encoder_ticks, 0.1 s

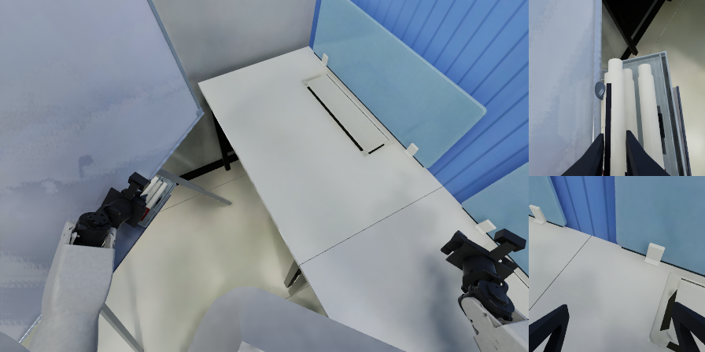R joints 13 -52 25 114 -61 -6 -49, 496 -349 156, 84 -24 -49, -27 -96 1, 81. L joints -37 5 36 -118 -20 27 35, 300 532 130, 70 21 -69, -9 -92 -37, 17. Torso joints -205. Base. Head 22 60. Camera 132 80 817, 46 18 -87, 37 -93 0
2195,1455,2327,3345,1357,1979,1493,81,1626,2106,2461,706,1817,2359,2452,17,-205,0,0,2048,2301,2732

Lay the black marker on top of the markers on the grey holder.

2195,1455,2327,3345,1357,1979,1493,82,1629,2107,2463,715,1818,2352,2449,0,-205,0,0,2048,2301,2732
